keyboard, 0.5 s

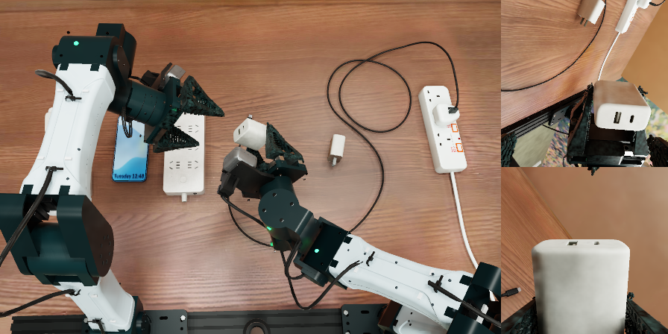R 22 694 266, -23 19 96, 58 -76 29, 47. L -75 672 282, 81 58 -11, 57 -74 34, 78. Camera 905, 0 95 30, 100 0 0

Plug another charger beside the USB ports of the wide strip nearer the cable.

R> a2 r1 w1 i1 x44 L> d7 f4 s2 k1
